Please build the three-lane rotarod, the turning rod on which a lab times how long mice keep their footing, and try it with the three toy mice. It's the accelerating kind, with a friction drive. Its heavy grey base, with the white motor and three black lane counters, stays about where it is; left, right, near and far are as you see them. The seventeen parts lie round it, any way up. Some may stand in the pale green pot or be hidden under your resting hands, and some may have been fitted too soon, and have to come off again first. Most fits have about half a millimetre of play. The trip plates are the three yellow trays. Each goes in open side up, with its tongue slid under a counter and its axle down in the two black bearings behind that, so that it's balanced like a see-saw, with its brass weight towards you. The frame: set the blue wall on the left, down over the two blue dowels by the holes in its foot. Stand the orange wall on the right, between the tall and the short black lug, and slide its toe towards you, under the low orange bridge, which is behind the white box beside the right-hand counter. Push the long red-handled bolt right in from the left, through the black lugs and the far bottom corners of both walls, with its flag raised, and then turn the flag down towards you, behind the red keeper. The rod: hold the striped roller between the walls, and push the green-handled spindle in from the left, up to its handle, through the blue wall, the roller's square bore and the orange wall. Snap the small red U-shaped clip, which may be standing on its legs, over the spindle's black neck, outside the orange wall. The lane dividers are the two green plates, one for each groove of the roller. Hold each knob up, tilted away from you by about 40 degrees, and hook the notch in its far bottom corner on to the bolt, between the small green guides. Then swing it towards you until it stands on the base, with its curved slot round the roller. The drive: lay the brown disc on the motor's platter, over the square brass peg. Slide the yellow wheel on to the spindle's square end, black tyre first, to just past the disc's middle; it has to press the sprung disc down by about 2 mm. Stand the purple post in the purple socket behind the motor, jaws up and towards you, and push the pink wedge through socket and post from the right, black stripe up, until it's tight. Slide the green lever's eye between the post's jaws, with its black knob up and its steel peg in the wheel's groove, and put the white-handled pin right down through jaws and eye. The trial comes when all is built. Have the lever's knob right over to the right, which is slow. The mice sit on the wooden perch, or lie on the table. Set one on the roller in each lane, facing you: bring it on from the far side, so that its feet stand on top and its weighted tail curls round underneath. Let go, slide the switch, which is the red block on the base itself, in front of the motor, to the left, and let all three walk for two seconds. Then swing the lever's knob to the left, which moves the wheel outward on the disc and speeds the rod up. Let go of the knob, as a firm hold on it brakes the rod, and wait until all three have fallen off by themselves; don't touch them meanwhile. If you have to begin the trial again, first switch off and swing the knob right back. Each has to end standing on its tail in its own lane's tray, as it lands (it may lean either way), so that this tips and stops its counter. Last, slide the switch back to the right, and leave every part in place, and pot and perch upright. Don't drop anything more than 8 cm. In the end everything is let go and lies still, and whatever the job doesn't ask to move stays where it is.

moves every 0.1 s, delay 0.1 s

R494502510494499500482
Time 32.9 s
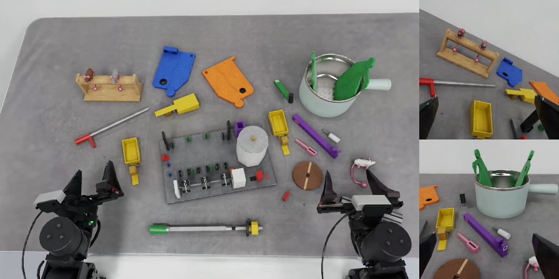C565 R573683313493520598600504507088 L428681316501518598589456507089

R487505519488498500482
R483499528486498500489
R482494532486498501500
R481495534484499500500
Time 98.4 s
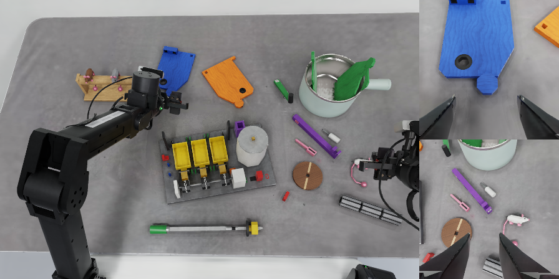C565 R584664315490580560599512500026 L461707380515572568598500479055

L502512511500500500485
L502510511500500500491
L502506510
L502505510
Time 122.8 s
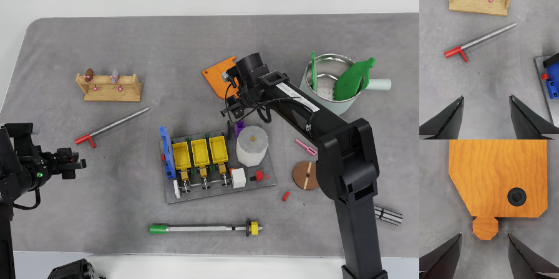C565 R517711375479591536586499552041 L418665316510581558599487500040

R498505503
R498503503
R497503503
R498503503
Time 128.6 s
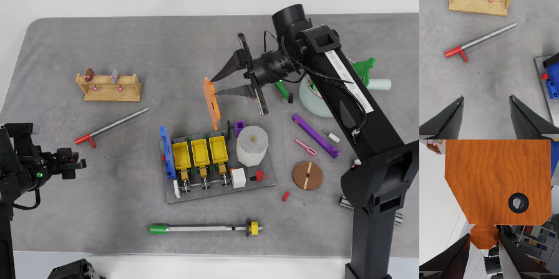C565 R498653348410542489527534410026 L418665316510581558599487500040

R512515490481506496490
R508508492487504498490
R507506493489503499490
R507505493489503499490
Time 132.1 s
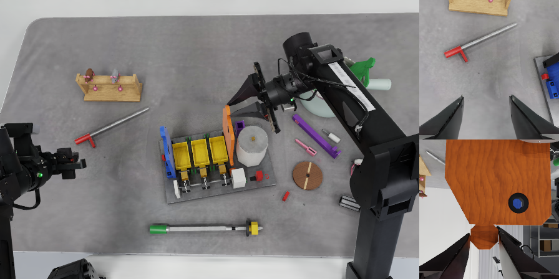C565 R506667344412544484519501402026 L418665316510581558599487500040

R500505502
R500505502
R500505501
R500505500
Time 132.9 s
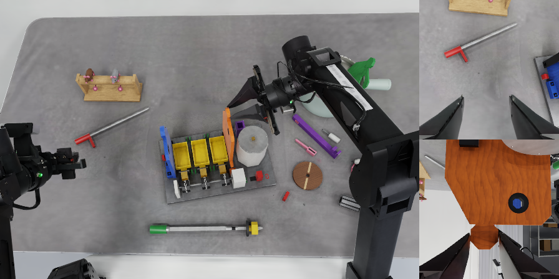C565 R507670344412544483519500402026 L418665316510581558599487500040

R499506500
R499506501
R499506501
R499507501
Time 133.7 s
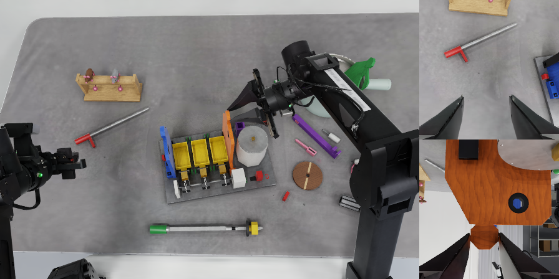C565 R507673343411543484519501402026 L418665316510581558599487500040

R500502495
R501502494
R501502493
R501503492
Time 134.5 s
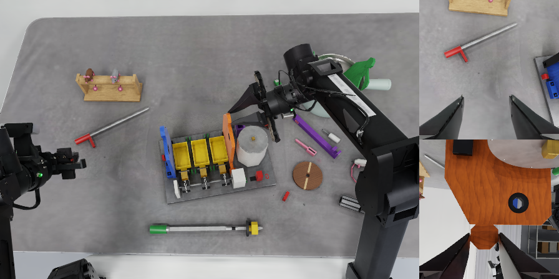C565 R507672341411543485519505402026 L418665316510581558599487500040

R501504494496500498490
R501505494496500498490
R501505494496500498490
R501504495496500498490
R501504495496500498490
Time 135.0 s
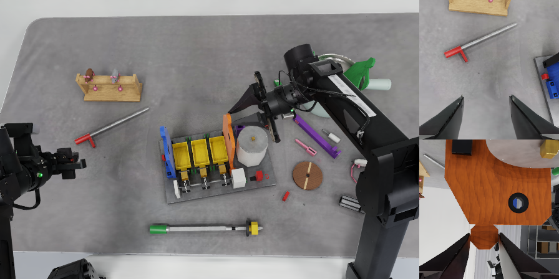C565 R507672341411543485519506402026 L418665316510581558599487500040

R501504496496500498490
R501504497496501498490
R501504497497501498490
R501504498497501498490
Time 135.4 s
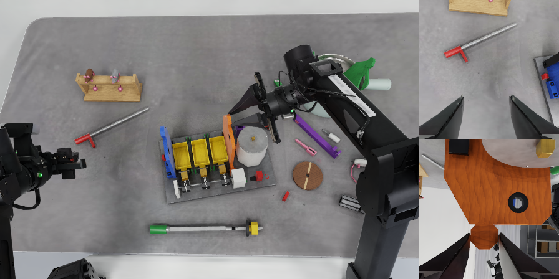C565 R507673340411543484519504402026 L418665316510581558599487500040

R501503500
R500502502
R500502501
R500501504501500500490
R499500507
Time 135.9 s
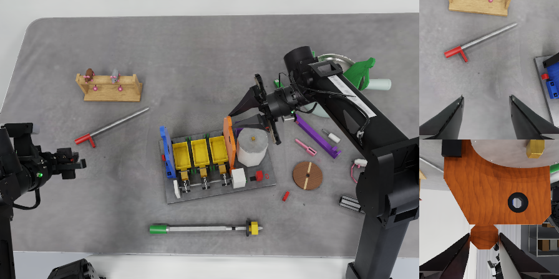C565 R507673340411543483519502402026 L418665316510581558599487500040

R498499507502500501490
R498500508503500501490
R497501510503500500490
R497501512503500500490
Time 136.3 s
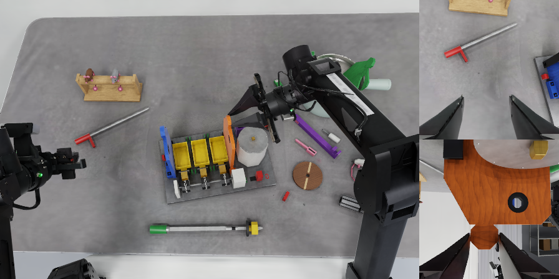C565 R507673341411543483519499402026 L418665316510581558599487500040

R497501513504500501490
R498501511505500501490
R499501511506500501490
R499501512507500501490
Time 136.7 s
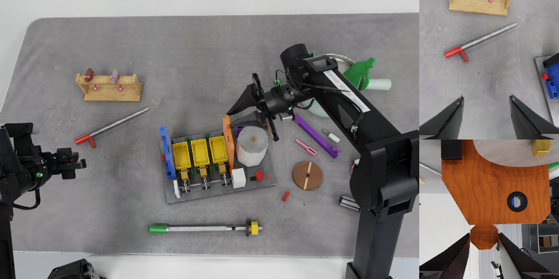C565 R506673341412543481519496402026 L418665316510581558599487500040

R499501512507500501490
R499501512507501501490
R499501512507501501490
R499501512507501501490
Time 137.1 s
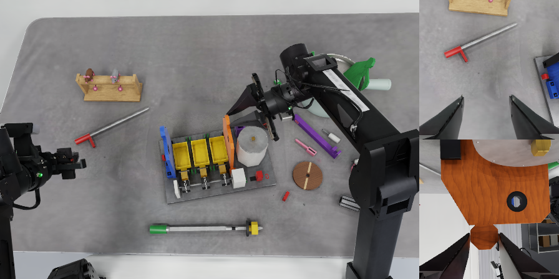C565 R506673341412542480520495402026 L418665316510581558599487500040

R499501512508501501490
R499501512508501501490
R500501512508501501490
R500501512508501500490
R500501512508501500490
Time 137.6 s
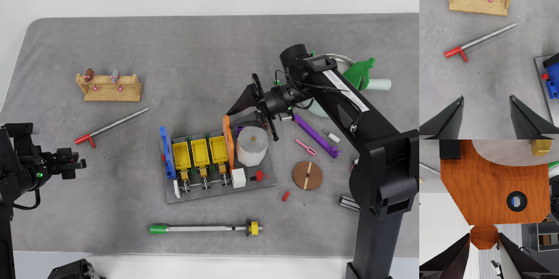C565 R506673341411542480520495402026 L418665316510581558599487500040

R500501507505500500490 L500500500500500500506
R500500502502500499490 L500500500500500500506
R501500502502500499515
R501500503502500500515
R500500503503500500513
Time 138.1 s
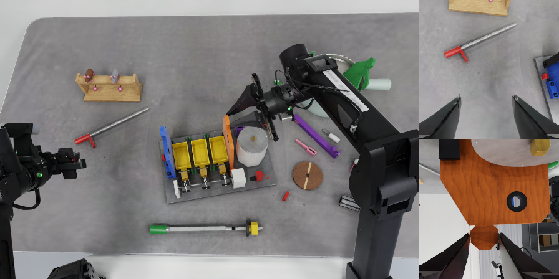C565 R506674341412544480519494402032 L418665316510581558599487500045

R498495503504499503500
R497495503504499503500
R497494503504499504500
R497494502503499504500
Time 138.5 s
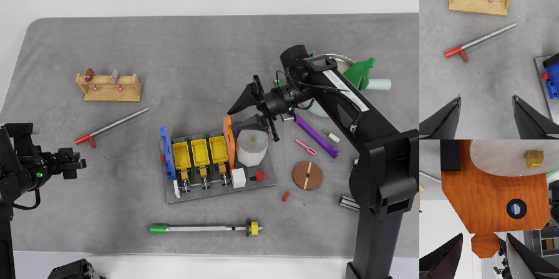C565 R507675341413545481518493402039 L418665316510581558599487500045

R505492502502499503500 L497505504498494496500
R512490503 L495510507495489491500
R517490504 L492513510493485488500
R518493503 L492513510493484487500
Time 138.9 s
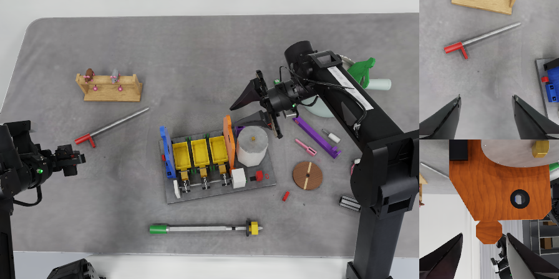C565 R509672342412544482519496402039 L417668317511583555598481509045

R520493500506495497500 L492512510494483487500
R523492499512492493500 L492512510493483487500
R527494497515490489500 L492512510493483487500
R528497495515490488500 L492512510493484487500
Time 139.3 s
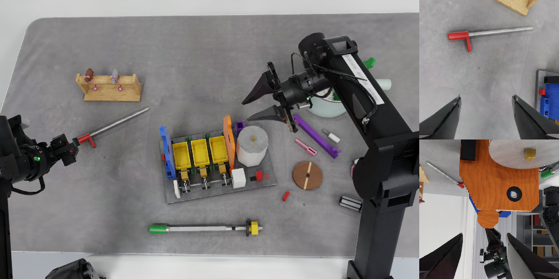C565 R517668344415549481524505403039 L414673321514586549590468531045

R529500493515490488500 L493512510494484487500
R528500492516490488500 L493513510494484488500
R528497491517490488500 L492513510493483488500
R528496491517490488500 L492513510493483487500
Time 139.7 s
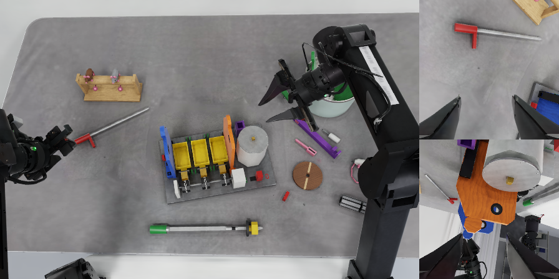C565 R527667341425564482537518409039 L412678324518588544576459551045

R529498490517490488500 L492513510493483487500
R529500489516490487500 L492514509493484487500
R528499489517490487500 L492513509492484487500
R528499490517490488500 L492513509492483487500
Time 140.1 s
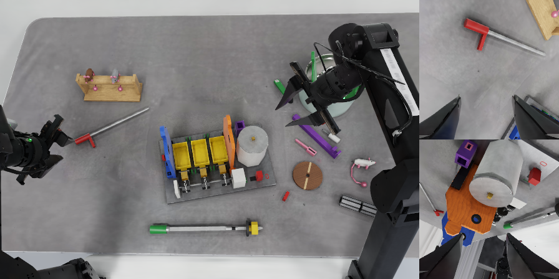C565 R537666337437577489550529419039 L409683327524589540557454568045

R528500491518490488500 L493514509492483487500
R528501491518490488500 L493515508492483487500
R527500491518489487500 L493514509492484488500
R527500491518489487500 L492514509492484488500
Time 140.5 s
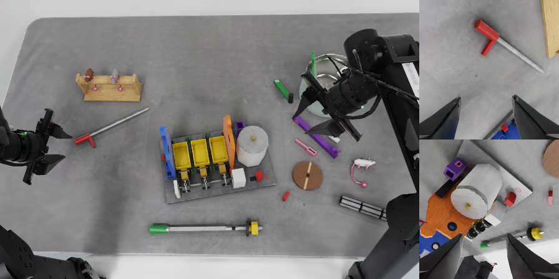C565 R546666333450586498564536432039 L406688331530588537534454582045

R528500491518490487500 L492515508492484487500
R528500492518490488500 L492515508492483487500
R528499493518490488500 L493515508492483487500
R527499492518490487500 L493514508492483487500
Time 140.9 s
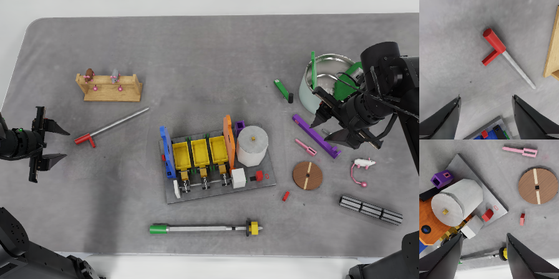C565 R555666328461592510576538448039 L403693334536586535510459591045

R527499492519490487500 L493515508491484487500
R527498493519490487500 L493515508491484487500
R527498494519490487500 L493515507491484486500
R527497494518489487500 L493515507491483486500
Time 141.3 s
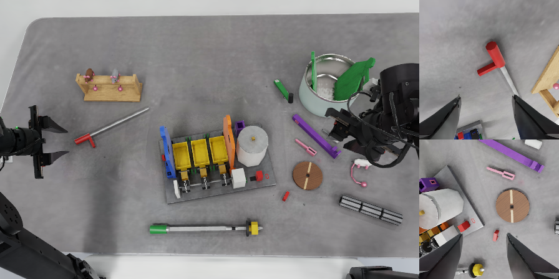C565 R565666323473593525587535465039 L401698338542583535486468594045

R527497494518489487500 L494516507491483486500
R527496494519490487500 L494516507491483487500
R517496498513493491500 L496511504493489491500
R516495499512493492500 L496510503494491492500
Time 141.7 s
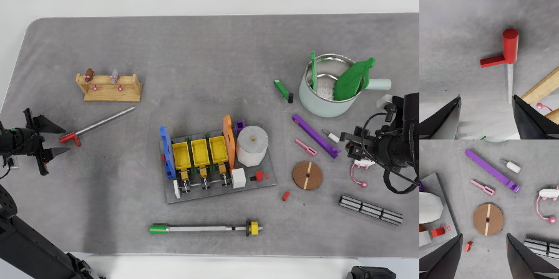C565 R573666318481590540594528481039 L398703341548580537464480591045

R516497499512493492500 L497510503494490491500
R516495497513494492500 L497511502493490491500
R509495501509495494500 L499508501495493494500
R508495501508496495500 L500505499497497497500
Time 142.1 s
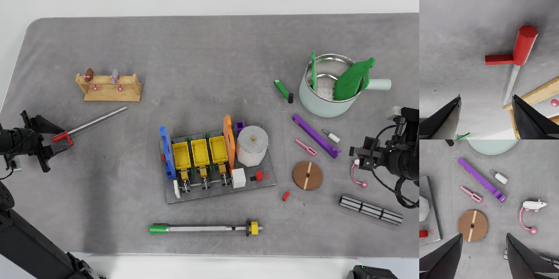C565 R579665316486586549597521490039 L397705343550577538453487587045

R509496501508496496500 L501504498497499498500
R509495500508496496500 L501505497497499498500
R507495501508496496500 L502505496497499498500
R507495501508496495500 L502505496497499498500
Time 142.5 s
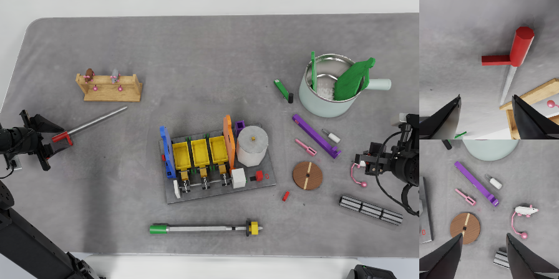C565 R582665315488584553598518495039 L396705344551577539452488587045

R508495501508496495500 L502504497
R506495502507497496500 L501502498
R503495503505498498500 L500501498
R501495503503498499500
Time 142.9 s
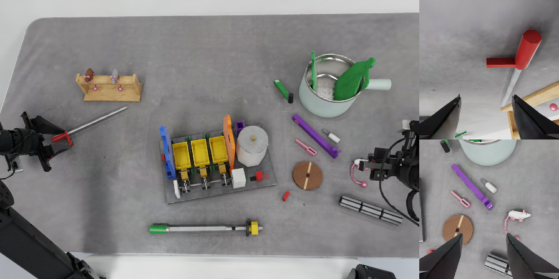C565 R584665314489581557599514499039 L397706343551577538451491587045

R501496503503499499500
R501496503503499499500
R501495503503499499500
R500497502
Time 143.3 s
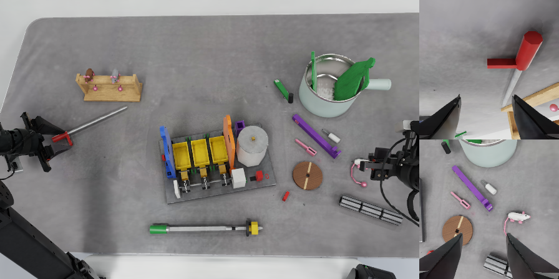C565 R584665315489581558599514500039 L397706343552577537451491587045

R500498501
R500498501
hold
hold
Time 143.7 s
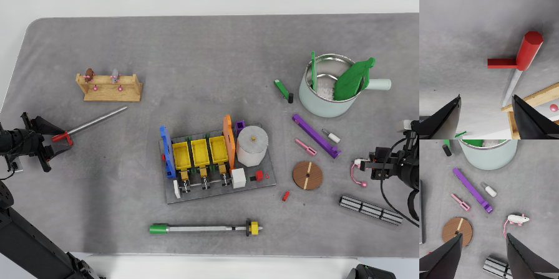C565 R584664315489580559599513501039 L397706343552577537451491587045

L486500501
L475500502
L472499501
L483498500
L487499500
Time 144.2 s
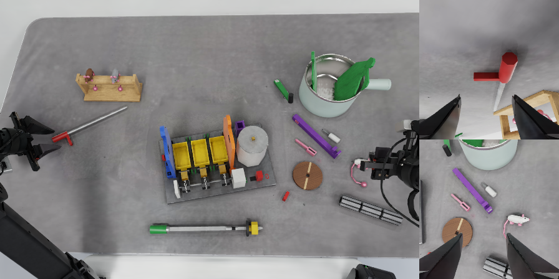C565 R584664315489580559599513501039 L389706343551577538450491586045

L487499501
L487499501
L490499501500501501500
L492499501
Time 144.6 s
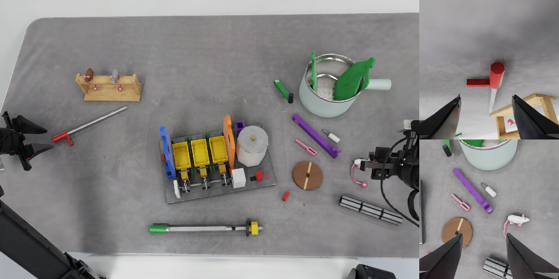C565 R584664315489580559599513501039 L384706344551577537450491586045

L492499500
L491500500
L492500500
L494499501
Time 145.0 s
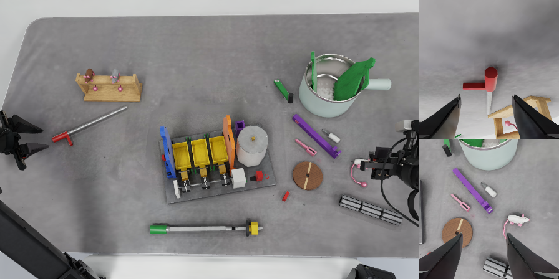C565 R584664315489580559599513501039 L381706344551578537451491587045

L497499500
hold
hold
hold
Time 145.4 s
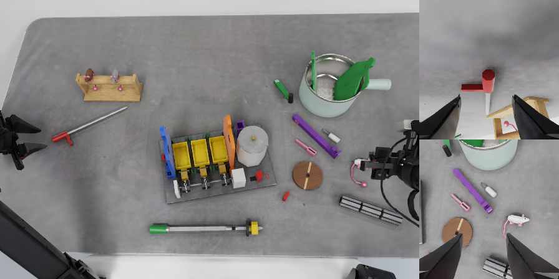C565 R584664315489580559599513501039 L380706344551578537451491587045

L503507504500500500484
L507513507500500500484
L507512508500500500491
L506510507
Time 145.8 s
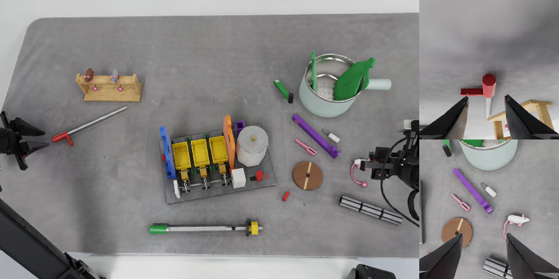C565 R584664315489580559599513501039 L381709345552578536451492587031

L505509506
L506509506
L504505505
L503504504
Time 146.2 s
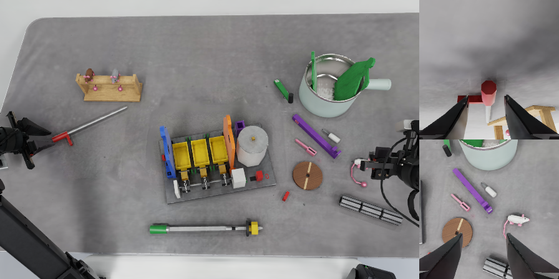C565 R584664315489580559599513501039 L383712347551578536451492587030

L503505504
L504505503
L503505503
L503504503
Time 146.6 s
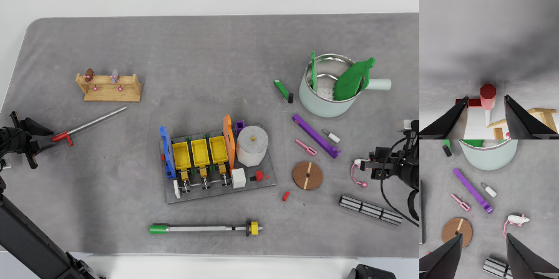C565 R584664315489580559599513501039 L384713347551578536451492587030

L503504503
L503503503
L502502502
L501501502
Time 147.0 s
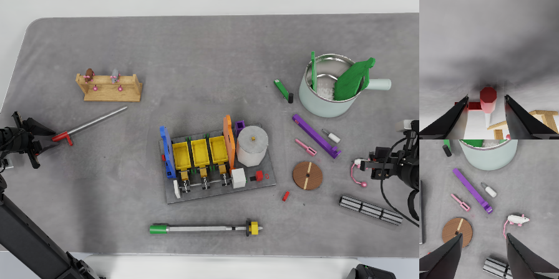C565 R584664315489580559599513501039 L385714348551578536451491587030

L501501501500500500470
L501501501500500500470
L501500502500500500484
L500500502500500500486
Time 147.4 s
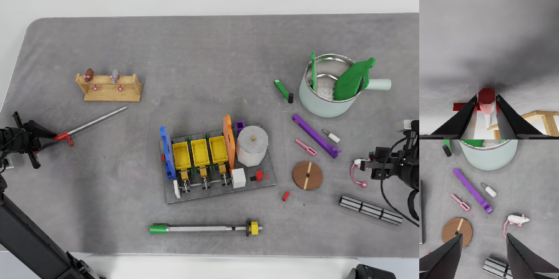C565 R584664315489580559599513501039 L385715348551578536451492587015

L500500501500500500486
L500500500500500500486
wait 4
L500490500
L500480500
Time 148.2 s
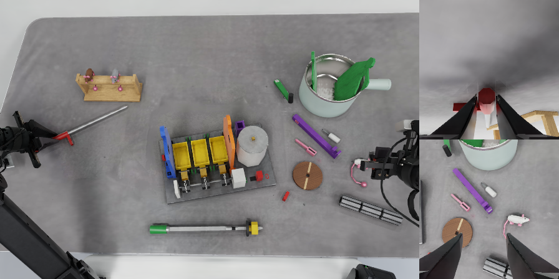C565 R584664315489580559599513501039 L385714348551578536451492587015

L506470495499504500490
L512464490498509499490
L520475478497512498490
L524487469497512497490
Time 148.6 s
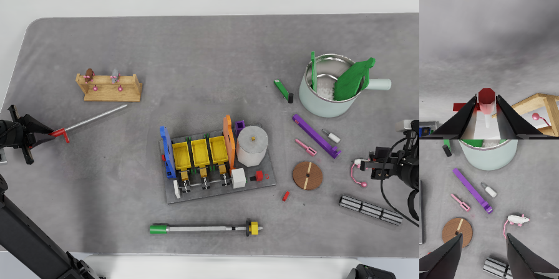C565 R584664315489580559599513501039 L387706346553579531457493590015

L522494470498510498490
L522499473499511498490
L523503476500511498490
L523505478499510498490
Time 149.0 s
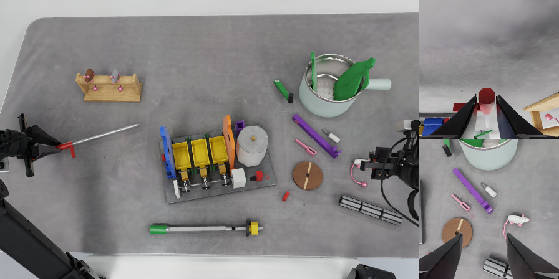C565 R584664315489580559599513501039 L395705335559578521469498595015

L514500488500506499490
L511501494501505499490
L513503496501505498490
L514505497500505498490
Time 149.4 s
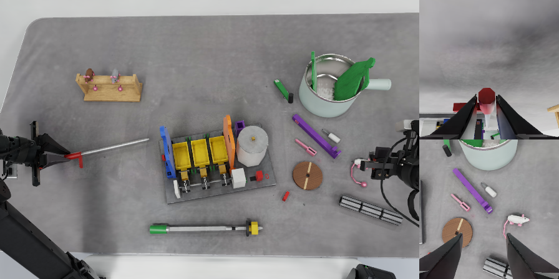C565 R584664315489580559599513501039 L401707330562577515477500597015

L511504498500504499490
L509503498500503499490
L506502498
L506502500
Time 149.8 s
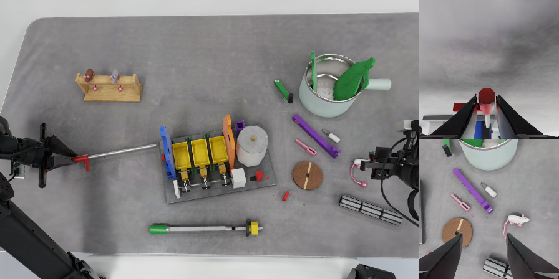C565 R584664315489580559599513501039 L404709330563577512481501598015

L506503501
L507504501
L506503501
L505501501
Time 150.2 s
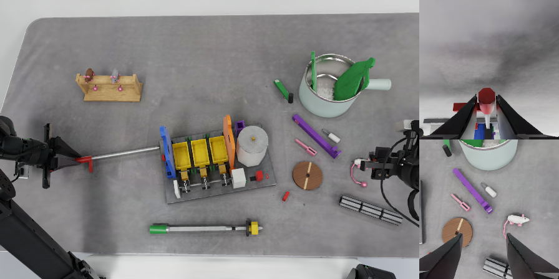C565 R584664315489580559599513501039 L406711330563577511483500598015

L503499501
L502498500
L502498500
L502498500
L502498500
L502498500
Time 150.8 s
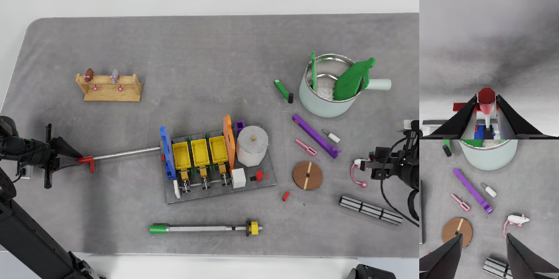C565 R584664315489580559599513501039 L406711330563577511483500598015

L501498500
hold
hold
hold
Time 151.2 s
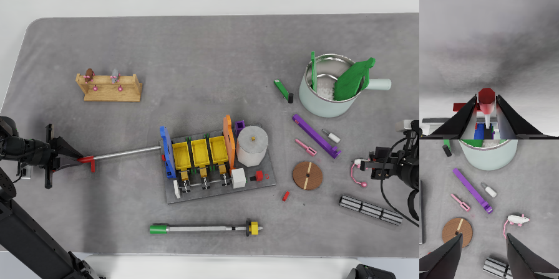C565 R584664315489580559599513501039 L407711330564576511482500598015

hold
L503500501
L505501502
L507501502
L505500502
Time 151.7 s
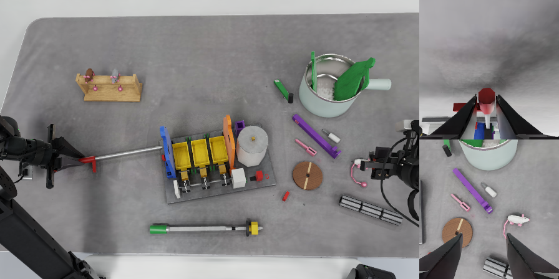C565 R584664315489580559599513501039 L408711330564576511482501598015

L504500502
L503500502
L503500502
L503500502
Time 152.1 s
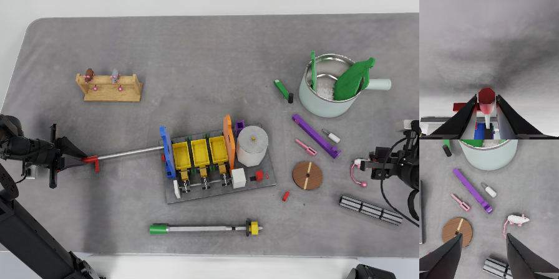C565 R584664315489580559599513501039 L410712330564576511482501598015

L503500502
L503500502
L502500502
L503499502
